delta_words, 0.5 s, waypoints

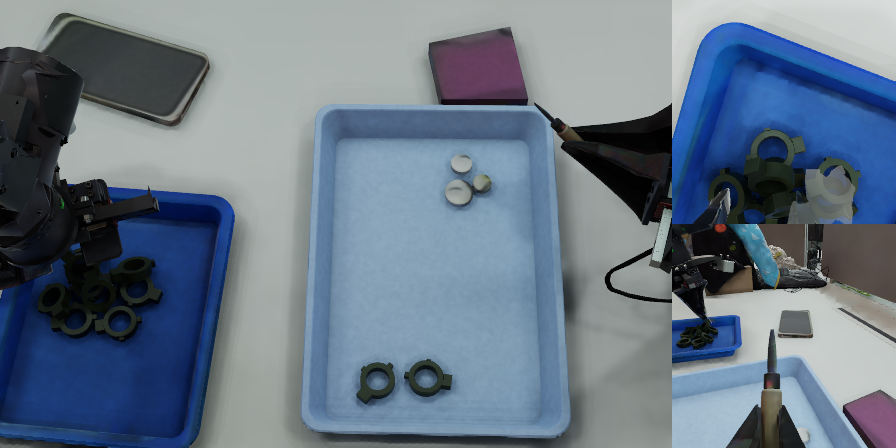R 157 738 448, -95 1 32, 32 3 95, 10. L -235 803 394, -3 97 22, 97 -3 25, 37. Camera 860, -3 89 46, 100 3 0

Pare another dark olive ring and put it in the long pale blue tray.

R right 0 tipaway 0 close 10 L down 24 away 5 tipnear 2 cw 2 tipright 2 open 1
